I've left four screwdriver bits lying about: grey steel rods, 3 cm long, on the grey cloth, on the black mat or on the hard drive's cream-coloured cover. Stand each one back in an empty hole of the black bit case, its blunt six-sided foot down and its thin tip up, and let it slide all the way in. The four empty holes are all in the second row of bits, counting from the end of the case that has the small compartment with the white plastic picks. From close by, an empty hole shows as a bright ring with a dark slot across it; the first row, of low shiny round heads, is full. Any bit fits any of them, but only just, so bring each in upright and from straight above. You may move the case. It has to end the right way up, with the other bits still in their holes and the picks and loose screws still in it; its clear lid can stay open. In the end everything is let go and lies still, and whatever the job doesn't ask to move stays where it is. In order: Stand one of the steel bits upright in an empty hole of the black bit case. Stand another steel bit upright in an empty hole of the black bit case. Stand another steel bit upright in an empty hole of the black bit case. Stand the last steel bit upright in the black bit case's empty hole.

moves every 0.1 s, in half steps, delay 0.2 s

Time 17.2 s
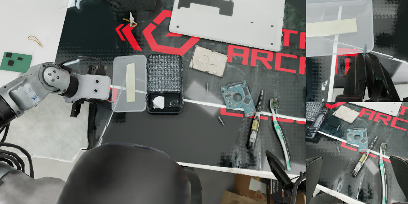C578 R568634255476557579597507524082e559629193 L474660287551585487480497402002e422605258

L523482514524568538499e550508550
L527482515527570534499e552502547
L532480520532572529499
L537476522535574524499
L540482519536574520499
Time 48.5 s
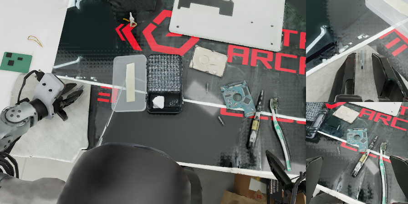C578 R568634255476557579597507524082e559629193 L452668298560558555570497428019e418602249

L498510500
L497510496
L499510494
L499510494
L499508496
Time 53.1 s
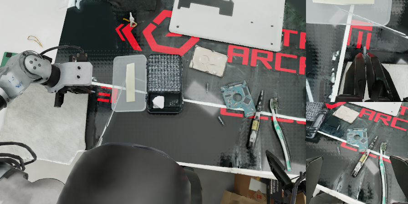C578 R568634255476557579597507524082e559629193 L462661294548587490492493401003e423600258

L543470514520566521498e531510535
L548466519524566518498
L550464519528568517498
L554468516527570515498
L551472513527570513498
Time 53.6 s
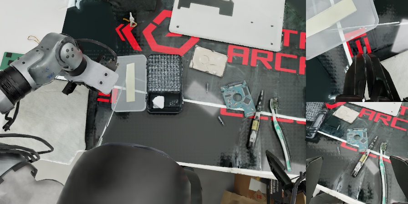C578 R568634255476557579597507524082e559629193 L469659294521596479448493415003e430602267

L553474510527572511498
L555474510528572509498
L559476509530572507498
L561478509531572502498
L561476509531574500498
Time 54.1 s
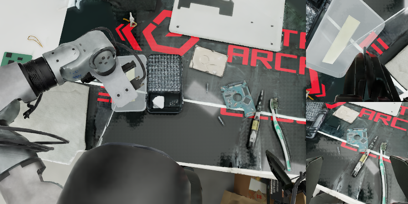C578 R568634255476557579597507524082e559629193 L479656295501599490414495450003e439601273

L563476508530574498498
L567478508528574497498
L569480507527574493498
L569480507527574491498
L569480507524574489498
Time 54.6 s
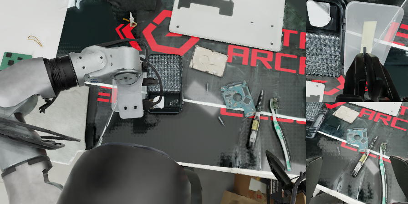C578 R568634255476557579597507524082e559629193 L491655296498600509400498499003e446600277

L570482505522576490498
L570484505520576488498
L570486505518574486498
L560492505514558489498
L554496504511542492498
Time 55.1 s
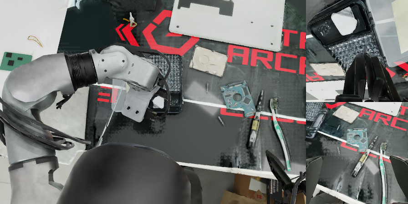C578 R568634255476557579597507524082e559629193 L504656296513597520413501550003e454601279

L535492504505522495498
L521486502503512495498
L511482502501506496498
L512480498501506496498
L512480498501506496498
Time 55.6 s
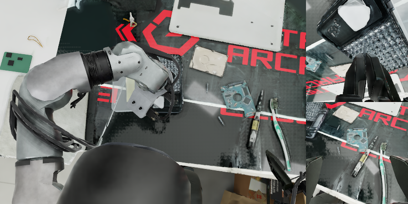C578 R568634255476557579597507524082e559629193 L511659296520596520425501566003e460602279

L512480498501506496498
L510482500502504498498
L508488499
L504494499
L504498497
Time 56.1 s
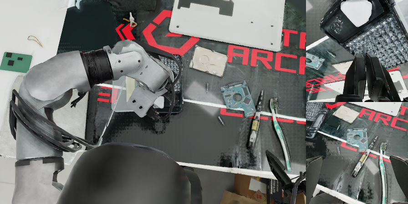C578 R568634255476557579597507524082e559629193 L512657296521596521427502568003e460601279

hold
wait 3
L502504502
L503508504
L503512506
L501518506
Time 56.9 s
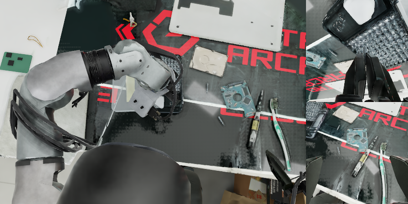C578 R568634255476557579597507524082e559629193 L513656296522596520427502568003e460601279

L497522505
L494520503
L494518503
L496518501
L494514501
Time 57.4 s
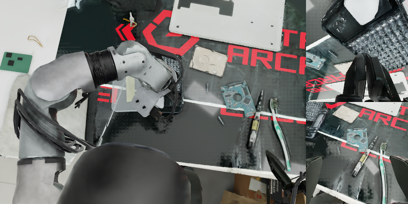C578 R568634255476557579597507524082e559629193 L513659296522595520427503568003e462602279

L494510503
L494508501
L494508501
L494508501
L494508501
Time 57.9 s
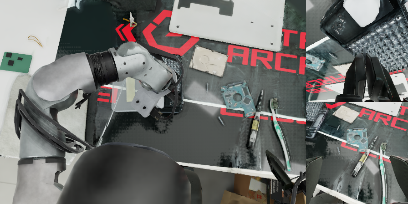C578 R568634255476557579597507524082e559629193 L514660296522595520427503568003e462603279

L494506501
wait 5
L502502500
L502506502
L502508502
L502508502
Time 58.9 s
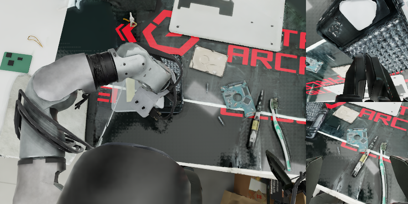C578 R568634255476557579597507524082e559629193 L513661297521596520427502568003e461603279

L503504504
L500502502511500492498
L500500500521500484498
L500498498529500480498
L501496496531502482498
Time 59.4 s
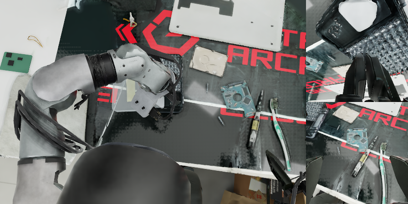C578 R568634255476557579597507524082e559629193 L513661297525594523427503568003e460604279

L502496498527502483498
L502496498525502483498
L506498499516502489498
L506500499509502494498
L504502499
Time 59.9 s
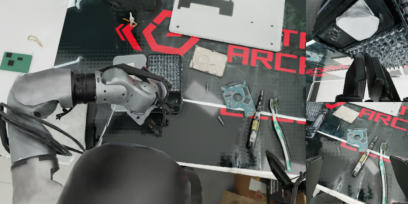C578 R568634255476557579597507524082e559629193 L512662296536584540427499568003e451609278

hold
hold
hold
L500500500
hold
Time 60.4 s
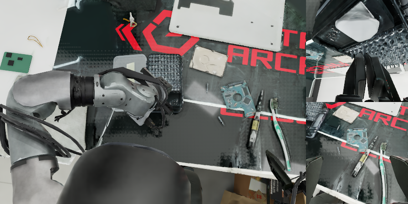C578 R568634255476557579597507524082e559629193 L512662296538583542427498568003e450610277

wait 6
L500500500504500497498
L500500500509500492498
L500500500512500490498
L500498500514500487498
L500498500501500494498
L500496500489500498498
L500498502481500508498
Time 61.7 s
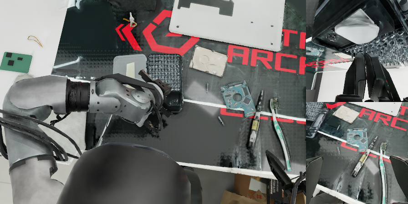C578 R568634255476557579597507524082e559629193 L512662296543577547427499569003e448612276

L502498500478500514498
L500502500489498518498
L500502500502498520498
L500504500507498507498
L498504500507500495498
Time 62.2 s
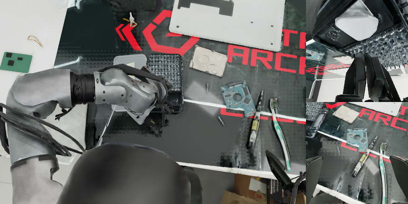C578 R568634255476557579597507524082e559629193 L513662296536584540428499569003e451609278

L498502500506500489498
L500502500504500491498
hold
L498500500
hold
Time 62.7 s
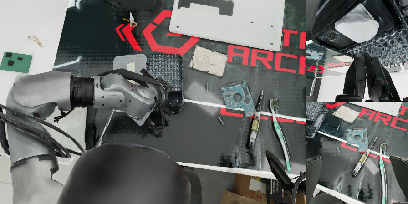C578 R568634255476557579597507524082e559629193 L513662296538582543427498569003e450610277

L498500498
L500500500
hold
hold
hold
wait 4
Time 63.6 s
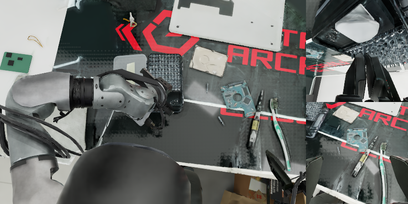C578 R568634255476557579597507524082e559629193 L513662296539581544427498568003e450610277

L500498500500500500514
L500496500500500500507
hold
L498498502
L498486502
L498472502
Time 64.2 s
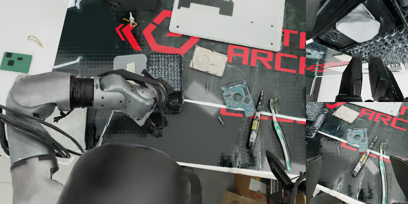C578 R568634255476557579597507524082e559629193 L513662296539581543427498569008e450610277

L500476500
L504484499
L502492502
L503492504
L503492504
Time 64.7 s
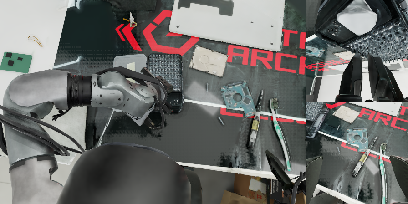C578 R568634255476557579597507524082e559629193 L512660296538582543427498569008e449609277

L503492504
L502494502
L502496502
hold
hold
hold
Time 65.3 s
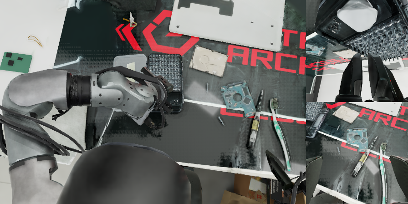C578 R568634255476557579597507524082e559629194 L513659296539581543427498569008e449608277

hold
R481514516502490498474 L482484499498494500500
R461528532501480496474 L465466498496488503500
R434564551503474493460 L432458495489468506522
R420592562502474491469 L410460487482452512522
R417614565503474493483e462530501 L395468485478442510528
R420622564502476491500e467524506 L393472482475440509518
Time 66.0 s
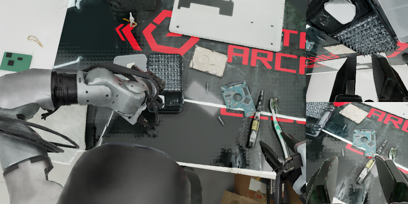C578 R561642261470557576594506533037e557632195 L504653298530583546418497557023e443604275

R439612544503482495500 L391478484473438507524
R455598529502488498500 L393478484472436505516
R474554515504492497500 L393482486470436502523
R485522509 L391484486471436499516
R491500506 L393488486471436497513
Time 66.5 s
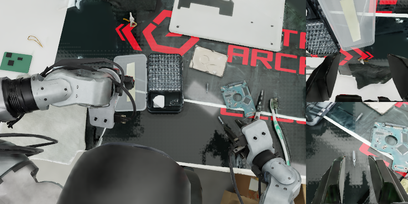C578 R549665271463558573590502544027e549638196 L478646297502592539401497512064e431598267

R493498503 L394488488471434495506
R493496503 L398492489472432491500
R493496503 L400492488471432487500
R494496503 L404498490473430485500
R496496503 L408502489472428483500
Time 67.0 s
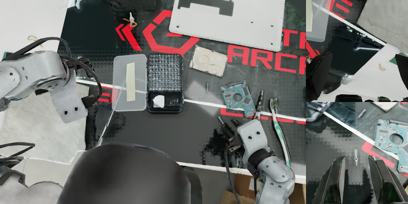C578 R548667271463558573589502545027e549638196 L454641295490598518408498461081e422594256

R496496503 L433508488477438484500
R498496502 L453510490481448485500
L476512492486470490500
L487510494491484496500
L493508495494494499500
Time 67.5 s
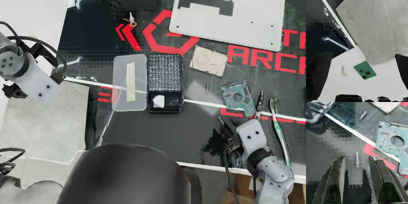C578 R547667271462557573589501545027e548638196 L439640294497600501434499425081e420593250

L495508495
L495510495
L497510494
L497506494
L497504496
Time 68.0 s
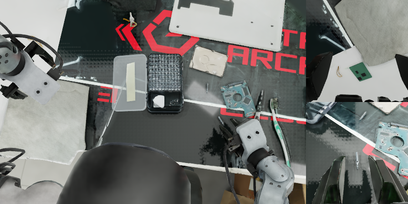C578 R547667271462557573589501545027e548638196 L438641294498600498437498422081e420593250

L500502498
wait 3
R500504502
R498506502
R498508502500498500500
R496512503
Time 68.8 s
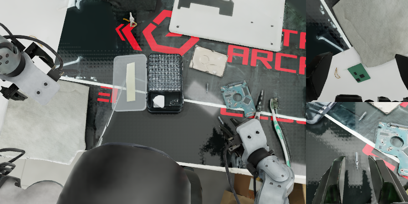C578 R547667272462557573589501545027e548638196 L438641294498600497438497422081e420593250

R496512503
R496512503
R496510503498498500500
R496510503
R496512503498498502491
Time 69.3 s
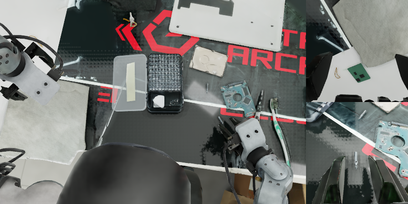C578 R547668272462557573589501546027e549639197 L438641294498600497438497422081e420593250

R496512503498498502491
R496512503
R496512501
R496512501500498500500
R496512501
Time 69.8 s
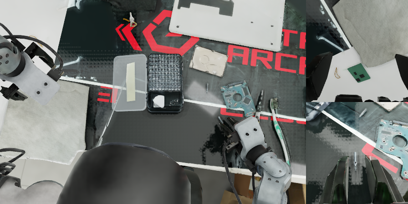C578 R547670273461557572588501547018e549639198 L438641294498600497438497422081e420593250

R494510503
R494510503
R496510501
R496510499
R496510499
